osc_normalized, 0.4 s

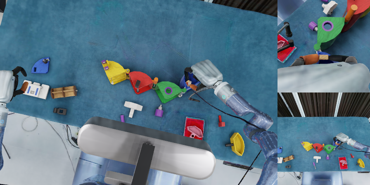R 475 -147 149, -30 39 -87, 75 66 4, 20, tips 3 102 108, -8 121 133, -13 79 74, -29 85 66, -47 88 59. L 332 440 224, 46 -38 -80, 89 23 40, 18, tips -3 103 110, 14 123 133, 23 76 92, 36 81 76, 55 87 71. Camera 216 -5 1103, 18 4 -98, 23 -97 0

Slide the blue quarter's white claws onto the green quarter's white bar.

[-0.003, 0.002, 0.005, 0.018, -0.003, 0.011, 0.20, -0.004, -0.012, 0.027, -0.002, 0.043, 0.013, 0.000, 0.000, 0.000, 0.000, 0.000, 0.000, 0.000, 0.000, 0.000, 0.000, 0.000, 0.000, 0.000, 0.000, 0.000, 0.54, 0.000, 0.000, 0.000, 0.000, 0.000, 0.000, 0.000, 0.000, 0.000, 0.000, 0.000, 0.000, 0.000, 0.000, 0.000]
